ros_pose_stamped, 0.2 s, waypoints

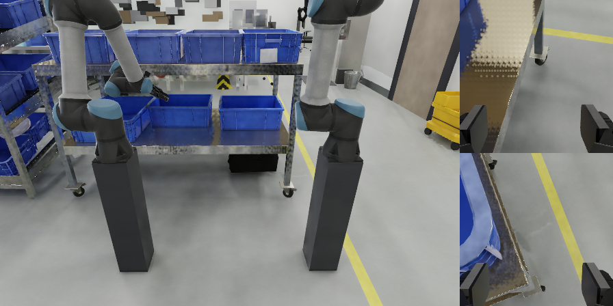R 548 -438 705, 45 -17 -87, -36 -93 0, 60. L 447 340 350, 16 -80 -58, -98 -19 0, 60. Camera -1045 -3 758, 89 -1 -45, -1 -100 0
right_pose: {position: {x: 0.5485, y: -0.4385, z: 0.7046}, orientation: {x: 0.952, y: -0.176, z: 0.246, w: 0.044}}
right_gripper: {position: 0.0597}
left_pose: {position: {x: 0.4472, y: 0.3400, z: 0.3497}, orientation: {x: 0.688, y: -0.564, z: 0.352, w: 0.290}}
left_gripper: {position: 0.0597}

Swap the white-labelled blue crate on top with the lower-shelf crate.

right_pose: {position: {x: 0.5726, y: -0.4340, z: 0.7072}, orientation: {x: 0.948, y: -0.157, z: 0.272, w: 0.045}}
right_gripper: {position: 0.0590}
left_pose: {position: {x: 0.4660, y: 0.3248, z: 0.3208}, orientation: {x: 0.665, y: -0.569, z: 0.368, w: 0.315}}
left_gripper: {position: 0.0590}
